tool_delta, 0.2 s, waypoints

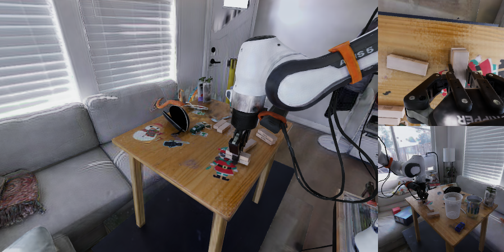R 166 381 473, 1 100 0, -55 0 -83, 25. Camera 404, 1 50 86, 100 -2 0

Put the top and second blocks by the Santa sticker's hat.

R496499504501499500475
